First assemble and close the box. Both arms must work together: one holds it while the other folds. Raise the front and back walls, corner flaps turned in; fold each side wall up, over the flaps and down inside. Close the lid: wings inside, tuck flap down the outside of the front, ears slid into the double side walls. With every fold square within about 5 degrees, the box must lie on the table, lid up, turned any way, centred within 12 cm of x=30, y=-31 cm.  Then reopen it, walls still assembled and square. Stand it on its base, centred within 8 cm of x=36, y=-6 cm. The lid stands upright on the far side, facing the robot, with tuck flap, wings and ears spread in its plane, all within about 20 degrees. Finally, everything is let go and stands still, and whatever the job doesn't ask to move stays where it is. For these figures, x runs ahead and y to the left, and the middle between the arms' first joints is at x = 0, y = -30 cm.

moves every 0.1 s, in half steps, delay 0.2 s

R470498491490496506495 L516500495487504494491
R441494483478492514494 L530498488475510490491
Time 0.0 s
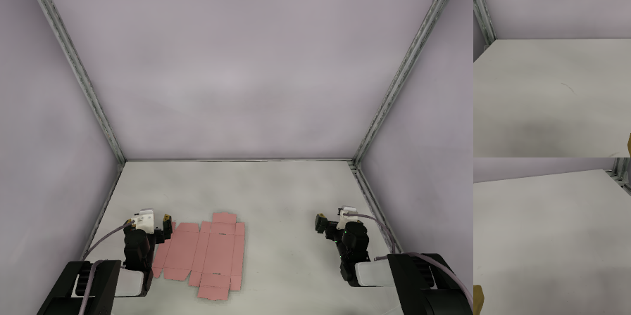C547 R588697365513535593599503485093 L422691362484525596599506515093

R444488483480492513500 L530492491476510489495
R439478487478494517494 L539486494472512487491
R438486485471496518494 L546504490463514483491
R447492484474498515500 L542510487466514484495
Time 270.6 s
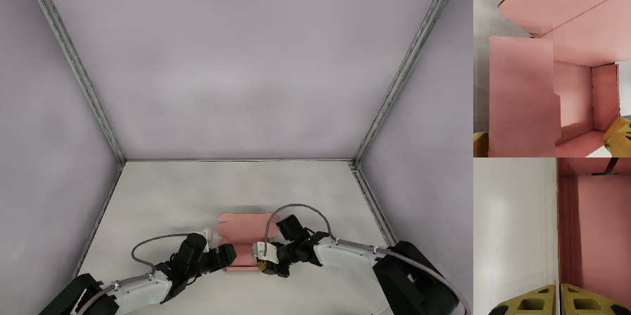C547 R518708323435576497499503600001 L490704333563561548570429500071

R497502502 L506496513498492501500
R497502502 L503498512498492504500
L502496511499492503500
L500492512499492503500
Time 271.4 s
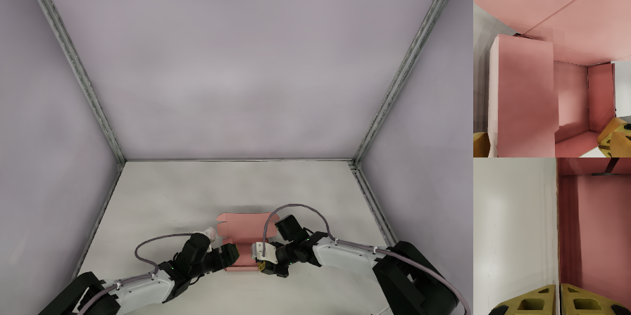C547 R517708324437577498499502600001 L492703333563561548570429500071

L496494512498492501500
L498496511499492503500
L498494511499492503500
R501504497 L498494511499492503500
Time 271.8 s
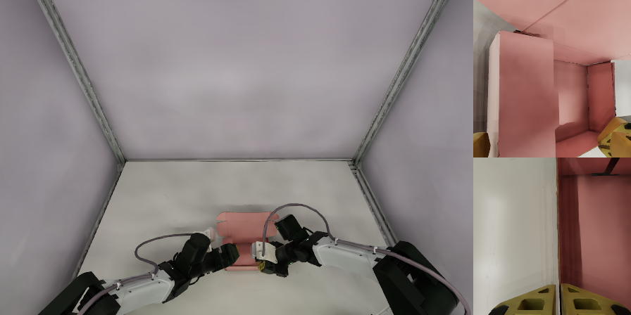C547 R517708324437577499500501600001 L492703333562561548570429500071

R501504497 L496494512498494501500
R501504497 L498494511498494501500
L498494511498494501500
L496494512498494501500
L498494511498494501500
L498494511498494501500
L498494511498494501500
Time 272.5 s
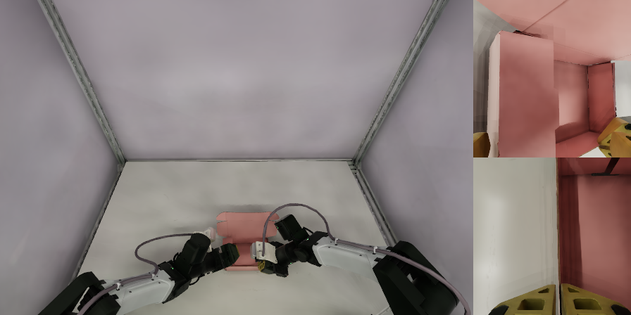C547 R517708324437577499500502600001 L492703333562561549570429500071

L498494511498494501500
L498494511498494501500
L498496511498494501500
L495500508499494503500
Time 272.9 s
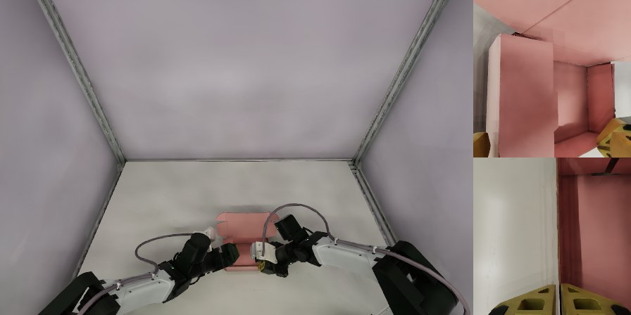C547 R517708324437577498500502600001 L493703333562561549570429501071

L493504504
L494504502
L494504502
L496504500
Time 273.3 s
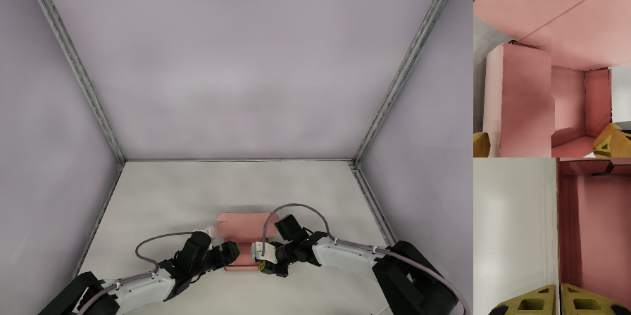C547 R517708324437577498500502600001 L493702334561561550570429502071

L497502502
L497502502
L500504500
L503504501
L506504501
L508504502
L508500502
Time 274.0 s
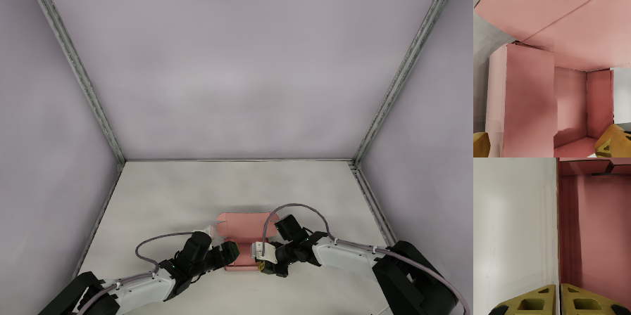C547 R517708324437578498500502600001 L492703334561562550570429502071

L507498503
L504498502
L504498502
L504500502
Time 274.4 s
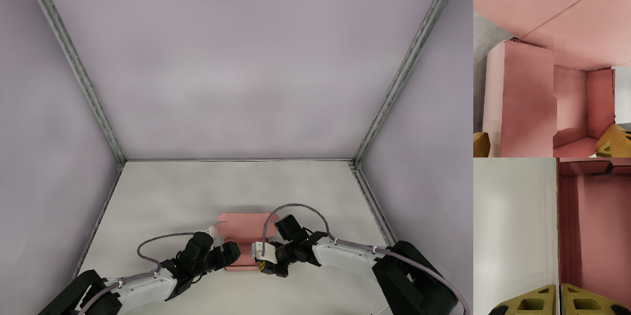C547 R517708324437578498500502600001 L493703334560562550571429503071

L504500502
L494492502502502503500
L485484503502502506500
L474478505503502519495
L469470503507502529495
L468472506509500540489
L467484504509498547491
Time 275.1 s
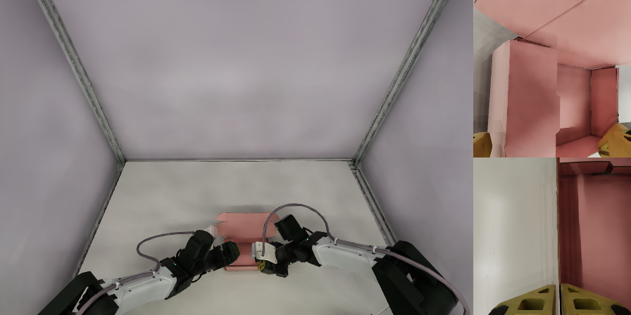C547 R517708324437577498500502600001 L492703334559565548573431504069

L469500501506498553487
L472506494505498556491
L472512497506498558489
L471520499504496559494
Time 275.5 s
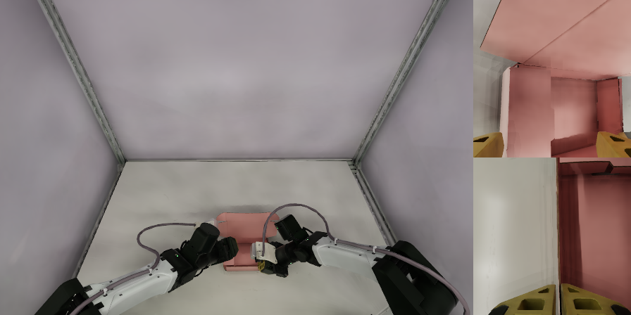C547 R517708324437577498500502600001 L491697336546572553584446501053

L469526501504496562493
L469522501506496561495
L471520502508496557494
L469520503507496552500
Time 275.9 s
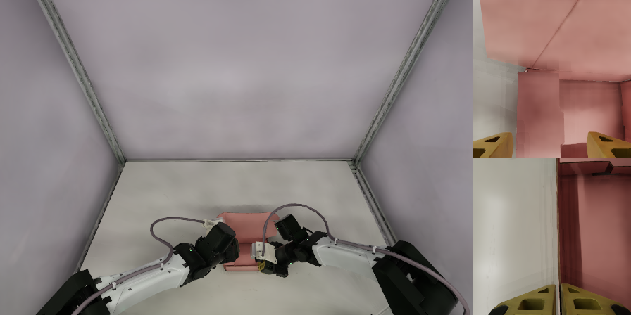C547 R517708324437577498500502600001 L491697337527579555594467500042

L469522503509496547500
L472520501507498541500
L474516500506498532500
L478512500505500526500
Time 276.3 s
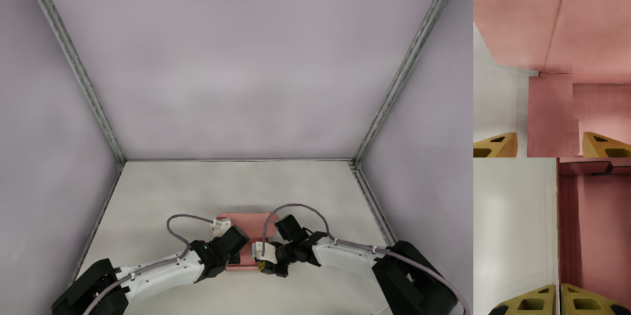C547 R517708324437577498500502600001 L490700338511581557599486501038

L478508500503500519500
L482506497502500518500
L485506498501500516500
L486506497500502514500
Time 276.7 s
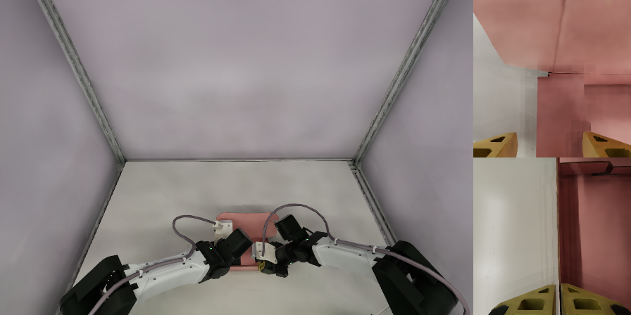C547 R517708324437577498500502600001 L489701338505581559600493501038

L485506495500502512500
L485506495500502512500
L485506495500502512500
L485506495500500512500
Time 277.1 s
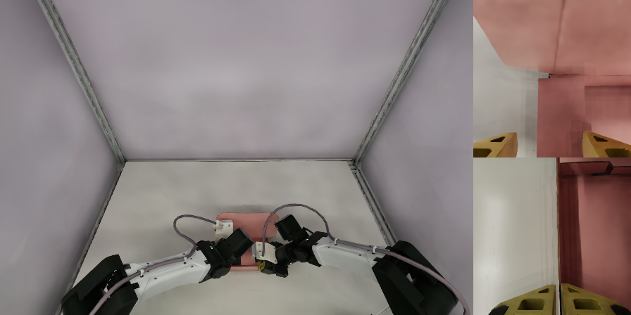C547 R517708324437577498500502600001 L489701338504580559600494501038

L485506495500500512500
L485506495500500512500
L485506495500502512500
L485506495500502512500
L487506494500502512500
L487506494499500510500
L487506494499500510500
L488506496499500510500
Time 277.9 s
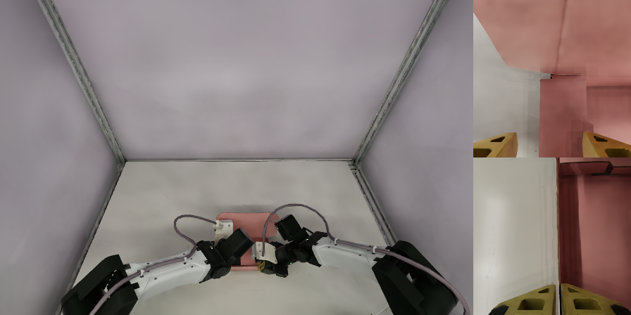C547 R517708324437577498500502600001 L489701338503580560600495501038

L488506496498500508500
L491506497500500507500
L491506497500502507500
L491506497500502507500
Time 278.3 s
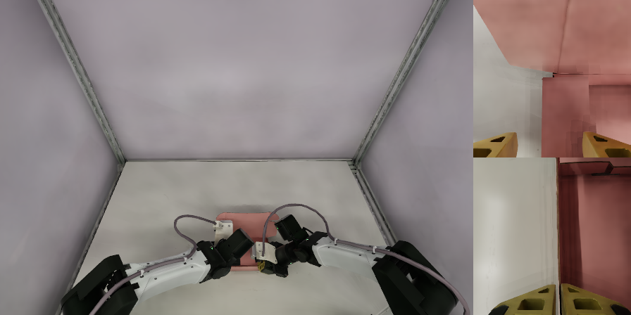C547 R517708324437577498500502600001 L488701338502580559600496501038

L491506497500502507500
L491506497500500507500
L491506497500500507500
L491506497500500507500
L492506495499500506500
L492506495499500506500
L492506495499500506500
L492506495499500506500
L492506495499500506500
L492506495499500506500
L493506497
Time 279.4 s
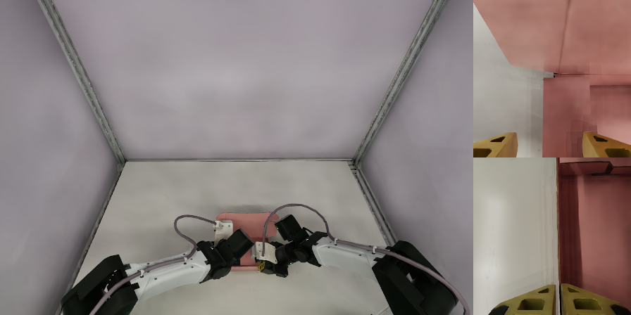C547 R517708324437577498500502600001 L488701338502580560600497501038

L494504499
L496504500
L497502499
L497502499
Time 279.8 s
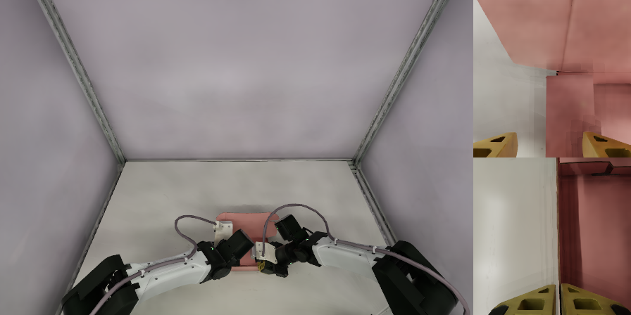C547 R517708324437577498500502600001 L488701338501580560600498501038

L499510498499500498500
L502518496498498494500
L505526497499498491504
L508534497500498486500
L511536498501498483500
L514530500500498478500
L517520504500498478500
L517514504500498481500
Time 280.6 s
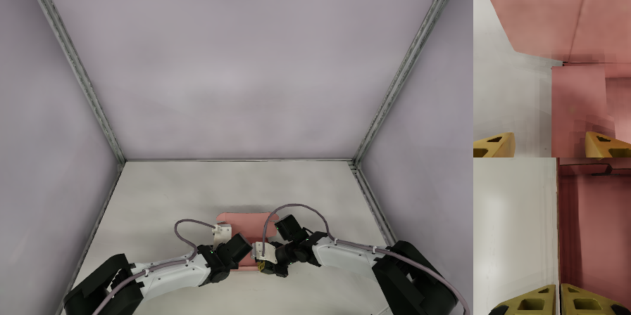C547 R517708324437577498500502600001 L487705337501580559600498501041

L517514504499498484500
L513512501499498487500
L509512499498498489500
L509510499498498489493
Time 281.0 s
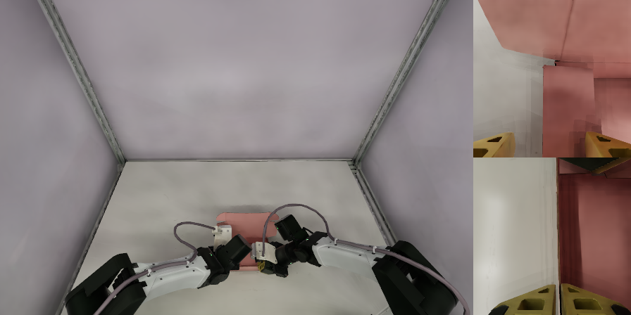C547 R517708324437577498500502600001 L488707337504580560600494501041

L509510499498498489493
L512510500496498491489
L513510499496498491492
L516508499498500489491
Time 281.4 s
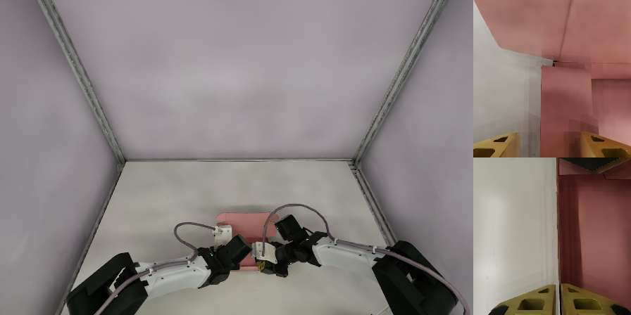C547 R517708324437577498500502600001 L488707337504580560600493501035

L519502500498500489494
L522500500500500488495
L523500499500500488500
L523500502500500488500
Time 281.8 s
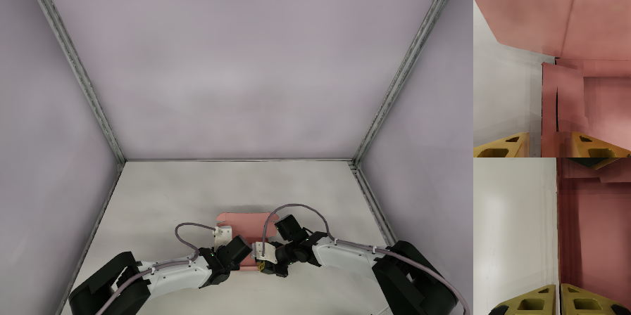C547 R517708324437577498500502600001 L488708337504580560600494502022

L521498503500498488500
L519496504500498488500
L519494504500498488500
L520492506501498487500
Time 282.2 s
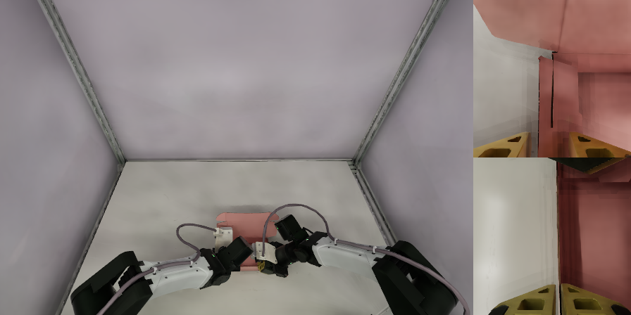C547 R517708324437577498500502600001 L489709336504581559600495501021

L520492506500500488500
L519494504500500488500
L519494504500500488500
L518494505501500490500
L518494505500500488500
L519494504500500488500
L518494505501500490500
L518494505500500488500
L518494505501500490500
L518494505501500490500
L518494505500500488500
L518494505500500488500
L518494505501500490500
L519494504501500490500
L518494505500500488500
L518494505500500488500
L518494505500500488500
L518494505501500490500
L518494505500500488500
L518494505501500490500
L518494505501500490500
L516494506501498490500
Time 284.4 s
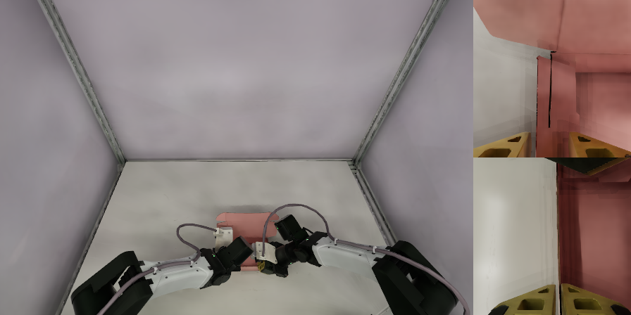C547 R517708324437577498500502600001 L489709336504581559600494502021

L518494505502498492500
L518494505501500494500
L518494505
L515496505502500499500
L512496504
L510498501499498503500
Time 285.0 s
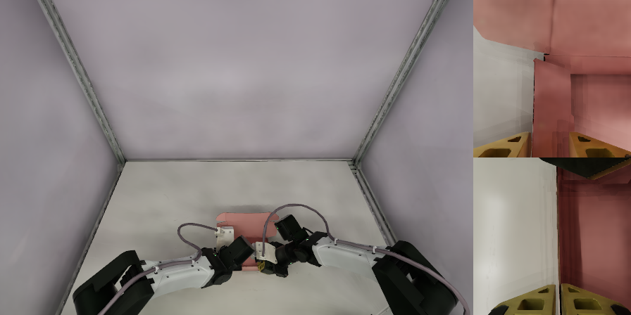C547 R517708324437577498500502600001 L490709337505581559600493501021

L506498501
L506496501
L506496501
L506496501
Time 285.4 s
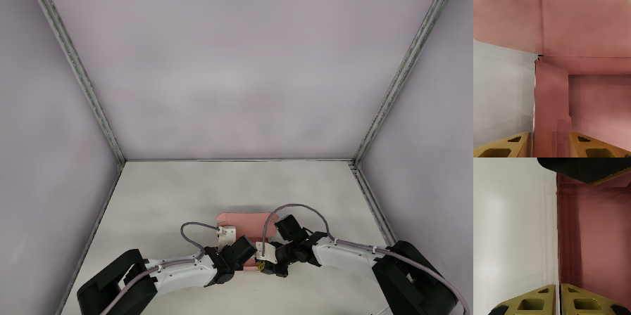C547 R517708324437577498500502600001 L491709337503581559600495501021

L506496501
L506496501
L506496501
L506496501
L506496501
L506498501
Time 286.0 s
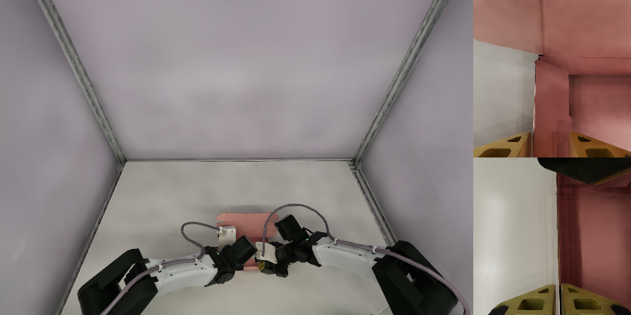C547 R517708324437577498500502600001 L491709337503581559600495502021

L506498501
L506498501
L506498501
L506498501
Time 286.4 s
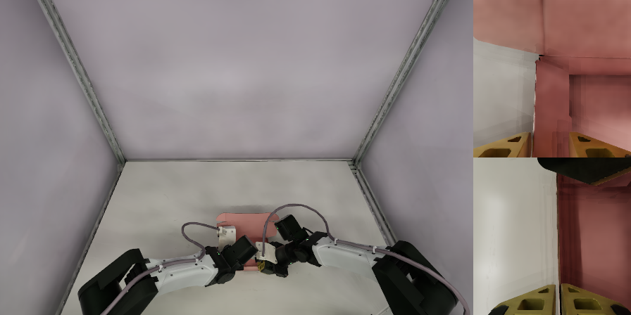C547 R517708324437577498500502600001 L491709337502581559600496503021

L506498501
L506498501
L506498501
L506498501
L506498501
L506498501
L506498501
L506498501
L504498502
L504498502
L506498501
L506498501
L504498502
L504498502
L506498501
L506498501
L506498501
L504498502
L506498501
L501500502503502501500
L499504503506502501500
L499508503505502504500
L499512503503500505500
L498516504503500505500
L497518502502502506500
L496516500
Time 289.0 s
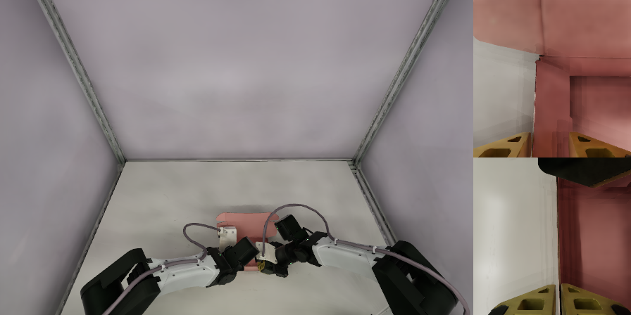C547 R517708324437577498500502600001 L491709337500580560600498503021

L494514502
L491512501501502502492
L488512500501502502492
L491512501500502500495
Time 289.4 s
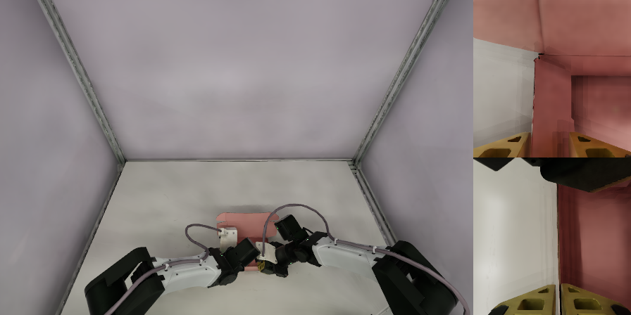C547 R517708324437577498500502600001 L491710337499580560600499503020

L496512500
L496512500
L496512500
L496512500
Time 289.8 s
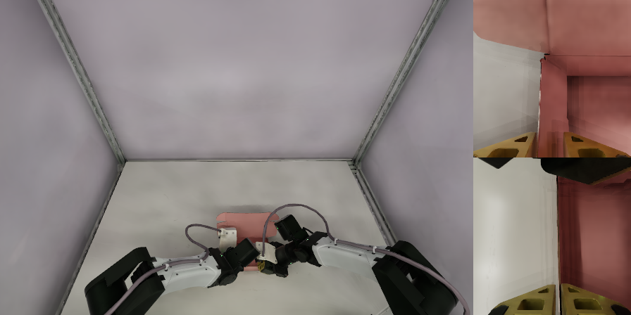C547 R517708324437577498500502600001 L490710337498579561600501503014

L497512499
L496508498
L496508498
L496508498
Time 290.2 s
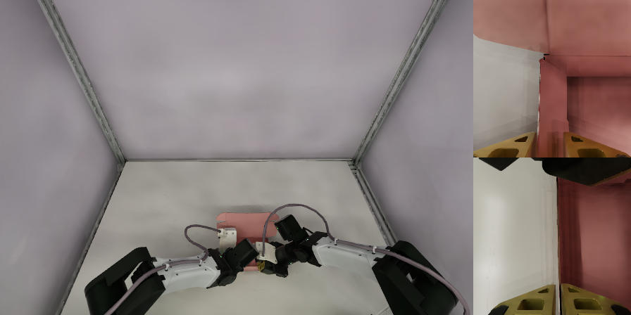C547 R517708324437577498500502600001 L490711338498579561600500502014

L496508498
L493508497
L491510497
L489510498
L486508497
L486506497497500502495
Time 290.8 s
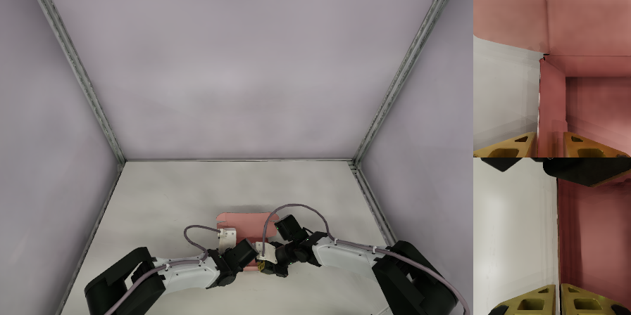C547 R517708324437577498500502600001 L490711338499579562600499502014

L487506494497500502495
L488504493
L488502493
L488500493
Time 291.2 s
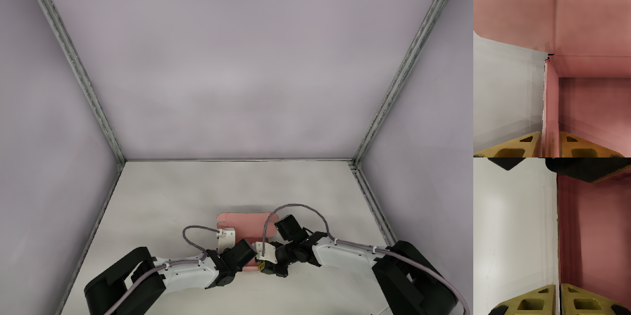C547 R517708324437577498500502600001 L489712338499579562600499502009

L490500495
L488500493
L488500493
L488500493
L488500493
L488500493
L490498495
L490498495
L491498494
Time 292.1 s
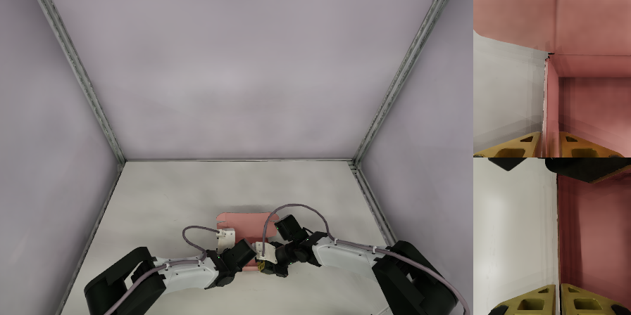C547 R517708324437577498500502600001 L489712338500579562600499502009

L491498494
L490498495
L490498495
L490496495
L491496497
L491496497
L491496497
L491496497
L491496497
L491496497
L491496497
L491496497
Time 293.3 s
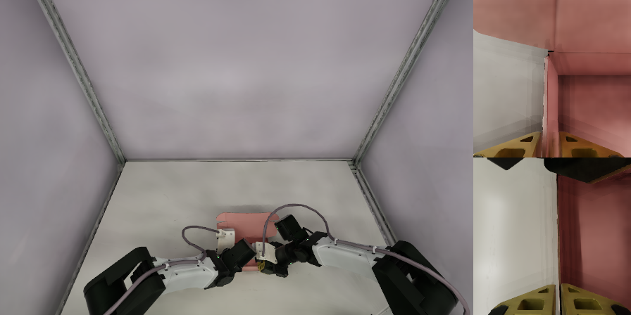C547 R517708324437577498500502600001 L489712338500579561600498502009

L491498497
L493500497
L492502498
L492502498
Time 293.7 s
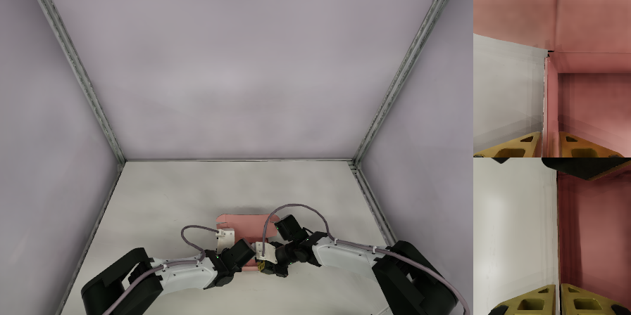C547 R517708324437577498500502600001 L489712337501579561600498501009

L492502498
L492502498
L492502498
L492502498
L492502498
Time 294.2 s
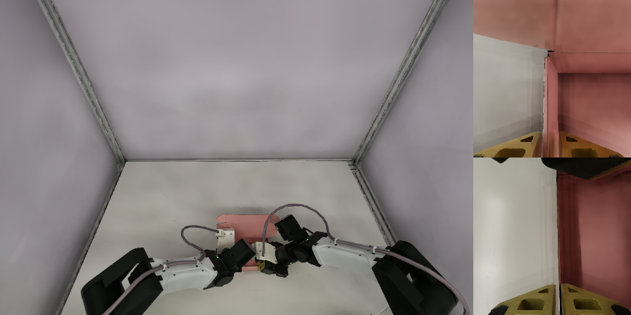C547 R517708324437577498500502600001 L489712337501579561600498501009

L492502498
L492502498
L493502500
L493502500
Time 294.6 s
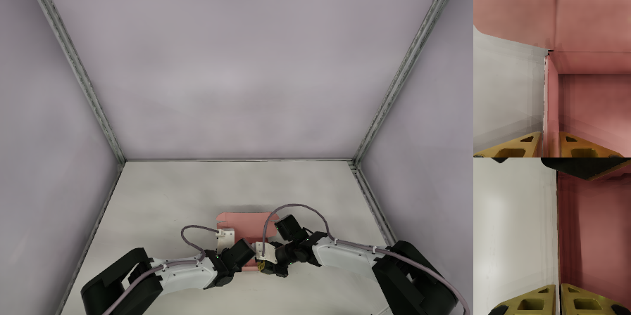C547 R517708324437577498500502600001 L489712337501580561600498501009

L493502500
L496502500
L496502500
L496500500
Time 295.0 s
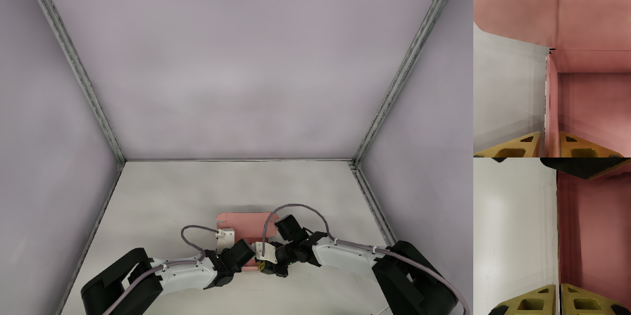C547 R517708324437577498500502600001 L489712337500580560600498501009

L496500500
L496500500
L497500502
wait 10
L501500502
L501498502
hold
hold
hold
L502498503
L502498503
L502498503
L502498503
L502498503
L502498503
hold
hold
hold
hold
